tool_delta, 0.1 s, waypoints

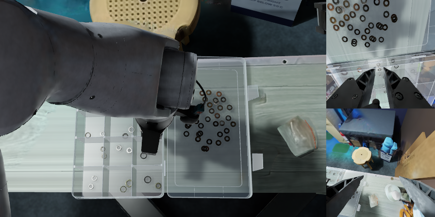R 206 567 302, -7 84 54, 99 0 13, 82. L -105 806 201, -16 99 -1, -12 -3 -99, 18. Camera 843, -9 96 28, 100 10 0

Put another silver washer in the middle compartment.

L511495454501501499499
